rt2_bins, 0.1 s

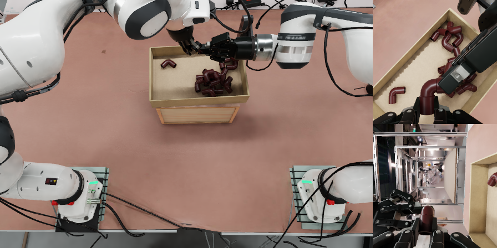R 429 -6 405, 1 100 0, -1 0 -100, 22. L 427 40 406, 14 -16 -98, -70 -72 2, 23. Camera -55 34 1047, 32 2 -95, -1 -100 -2

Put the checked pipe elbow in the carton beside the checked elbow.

0 127 128 128 127 128 128 139 128 128 128 128 128 128 255
